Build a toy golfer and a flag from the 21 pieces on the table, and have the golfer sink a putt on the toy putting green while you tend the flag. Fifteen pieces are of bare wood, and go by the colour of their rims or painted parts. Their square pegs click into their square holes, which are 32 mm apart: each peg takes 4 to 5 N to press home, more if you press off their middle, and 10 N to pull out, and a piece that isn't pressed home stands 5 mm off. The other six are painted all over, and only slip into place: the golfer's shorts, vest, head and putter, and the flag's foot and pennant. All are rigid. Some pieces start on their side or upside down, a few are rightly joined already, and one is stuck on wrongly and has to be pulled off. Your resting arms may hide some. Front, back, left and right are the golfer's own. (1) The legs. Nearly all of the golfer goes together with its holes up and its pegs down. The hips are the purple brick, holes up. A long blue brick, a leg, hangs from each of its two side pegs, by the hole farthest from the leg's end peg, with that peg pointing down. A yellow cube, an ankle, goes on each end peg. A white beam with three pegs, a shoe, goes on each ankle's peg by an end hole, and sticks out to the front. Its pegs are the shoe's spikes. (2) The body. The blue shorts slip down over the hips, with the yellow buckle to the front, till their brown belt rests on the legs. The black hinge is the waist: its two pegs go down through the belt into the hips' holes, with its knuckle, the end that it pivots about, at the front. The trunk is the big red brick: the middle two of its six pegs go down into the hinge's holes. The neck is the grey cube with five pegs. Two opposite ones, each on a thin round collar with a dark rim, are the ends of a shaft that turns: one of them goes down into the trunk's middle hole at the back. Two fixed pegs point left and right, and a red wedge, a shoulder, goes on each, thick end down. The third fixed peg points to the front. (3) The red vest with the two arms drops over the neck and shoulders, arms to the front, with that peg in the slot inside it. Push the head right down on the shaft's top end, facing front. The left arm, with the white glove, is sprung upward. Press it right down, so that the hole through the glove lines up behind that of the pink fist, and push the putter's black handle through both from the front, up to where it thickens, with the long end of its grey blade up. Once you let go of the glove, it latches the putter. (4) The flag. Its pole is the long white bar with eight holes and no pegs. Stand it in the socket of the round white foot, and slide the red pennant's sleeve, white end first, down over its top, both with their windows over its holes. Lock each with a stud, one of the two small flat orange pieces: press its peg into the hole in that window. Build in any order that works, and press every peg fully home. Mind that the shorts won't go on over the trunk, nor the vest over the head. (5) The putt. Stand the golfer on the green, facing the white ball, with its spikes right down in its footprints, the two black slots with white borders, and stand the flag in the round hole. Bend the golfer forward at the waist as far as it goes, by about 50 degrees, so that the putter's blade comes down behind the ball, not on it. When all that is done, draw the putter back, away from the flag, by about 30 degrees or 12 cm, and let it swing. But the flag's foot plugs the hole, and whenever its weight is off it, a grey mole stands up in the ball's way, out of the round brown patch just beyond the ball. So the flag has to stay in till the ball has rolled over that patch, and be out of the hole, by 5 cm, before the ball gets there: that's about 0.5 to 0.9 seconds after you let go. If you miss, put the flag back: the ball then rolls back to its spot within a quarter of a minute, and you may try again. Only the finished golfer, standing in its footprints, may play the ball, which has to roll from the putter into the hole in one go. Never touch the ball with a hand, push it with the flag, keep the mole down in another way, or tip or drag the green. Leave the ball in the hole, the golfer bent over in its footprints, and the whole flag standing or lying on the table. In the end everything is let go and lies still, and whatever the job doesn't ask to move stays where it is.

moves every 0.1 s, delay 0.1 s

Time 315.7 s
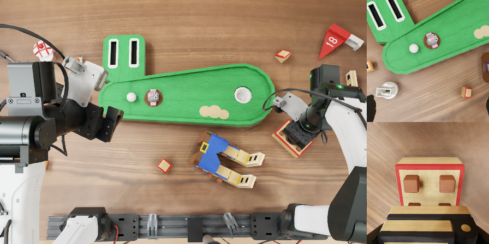C573 R578710307501600497573501568063 L456655309529583548590492458099

R501505495
R501504498
R501503498
R500503496
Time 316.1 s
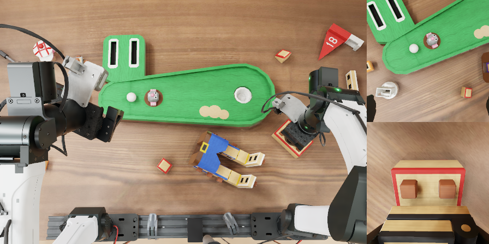C573 R578712307501600498573501568063 L456655309529583548590492458099

R500503495
R500503495
R501503495
R501503495
R500503495
R500503495
R500503496
R500503495
R501503495
R501503495
R500503495
R500503495
R500503495
R501503495
R501503495
R500503496
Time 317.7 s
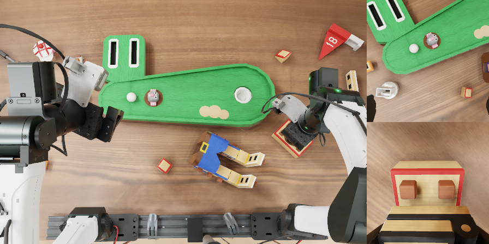C573 R578712307501600499573500569063 L456655309529583548590492458099

R500503496
R501494496500500500490
R501486496
R501478497
R502471501
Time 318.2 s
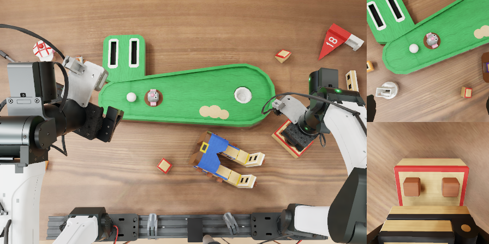C573 R578711304500600495572503569063 L456655309529583548590492458099

R503477509505500499490
R503487510506500499490
R503495507504500499490
R502498505503500499490
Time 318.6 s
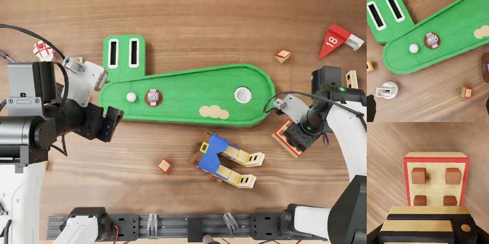C573 R578708305501600496572502569063 L456655309529583548590492458099

R502501504
R502503502
R502502499
R502501499
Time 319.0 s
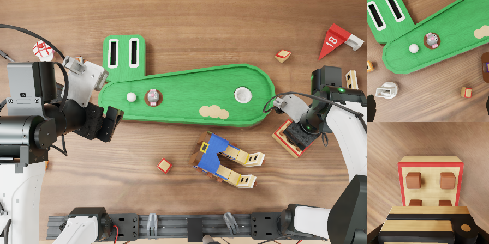C573 R578708306501600499572500569063 L456655309529583548590492458099

R502500500
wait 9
R502503499499501500490
R502506498498501500490
R502508497497501500490
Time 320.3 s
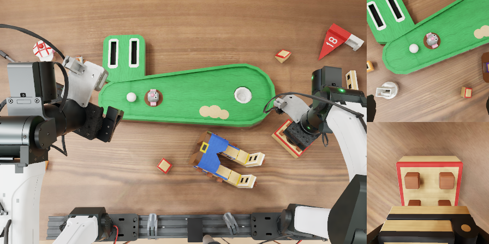C573 R579709306501600499573500568063 L456655309529583548590492458099

R502510496496500500490
R502509497496500500490
R501508498
R501508499
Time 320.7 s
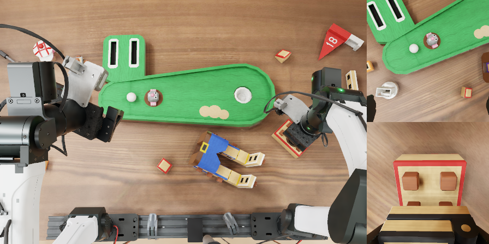C573 R579711306501600496573502568063 L456655309529583548590492458099

R501507498
R500505497
R500503498
R500503498
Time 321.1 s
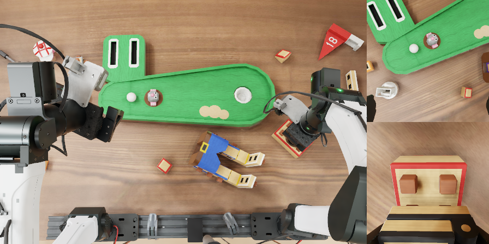C573 R579712306501600497573502568063 L456655309529583548590492458099

R500503498
R500503498
R500503498
R500503498
R500503498
R496503499500500502490
R493503501501500504490
R491503501502500505490
R489501501502500505490
R488499501502500506490
R488498502502500506490
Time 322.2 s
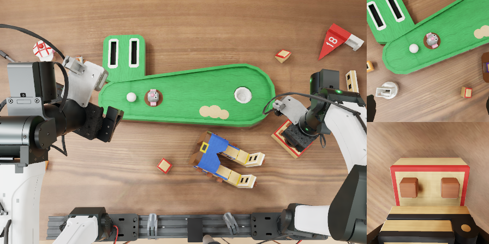C573 R578713306499600497573503568063 L456655309529583548590492458099

R490498502502500505490
R490499502502500505490
R494499501502500503490
R497499501502501501490
R500498500502501500490
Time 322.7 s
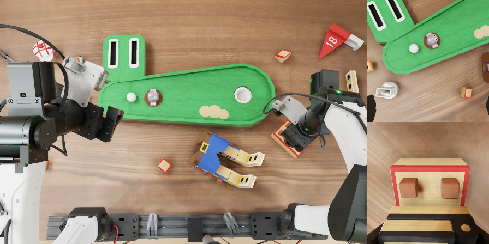C573 R578713306498600497573503568063 L456655309529583548590492458099

R501498500501501499490
hold
hold
R500498501
R499498501
R500498501
R500498501
R500498501
R500498501
R500498500
R500498501
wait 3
R500498501
hold
hold
R500502498
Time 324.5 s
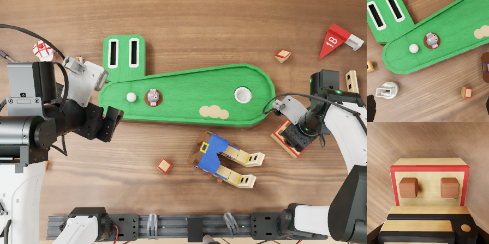C573 R578713306499600497573503568063 L456655309529583548590492458099

R499506496499500500490
R499509494497500500490
R499512492496500501490
R499512491495499501490
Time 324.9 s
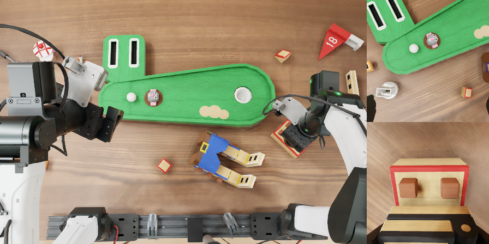C573 R578713306499600499574502568063 L456655309529583548590492458099

R498514489494499501490
R497516487493499501490
R497519484492499501490
R497521482490499501490
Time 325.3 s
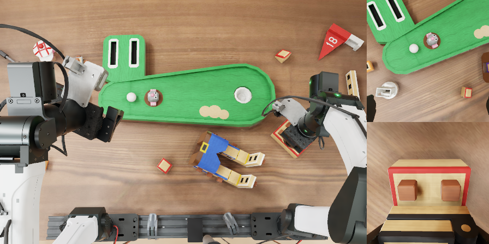C573 R578714306499600499573501568063 L456655309529583548590492458099

R497523479489500501490
R497526477488500502490
R496528475487500502490
R500500500500500500490
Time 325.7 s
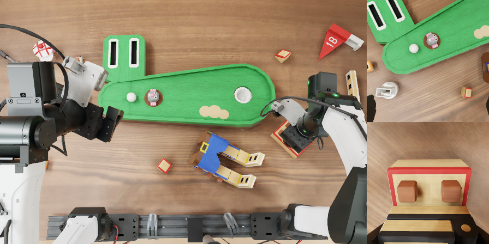C573 R578714306500600499573500568063 L456655309529583548590493458099

R500500500
R500503497
R499504497
R498489501500499501490 L503499503498498496500
R496475504503499502490 L507498507495497492500
R496465509505499502490 L509498509494496490500
R491453517511496505490 L511497508492495488500
R485450518512494508490 L512497504492494487500
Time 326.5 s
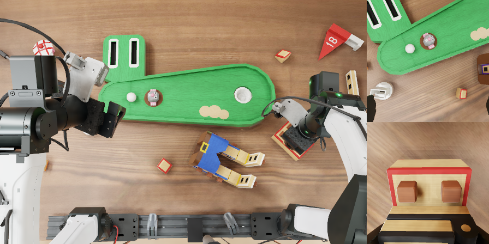C573 R578708305500600500574500568063 L458656310533584543591485461099

R483460513510493508490 L510496503494495488500
R479461513511491510490 L509496502494495489500
R474459511511490512490 L509496503493494489500
R473457512512489512490 L508496504493494489500
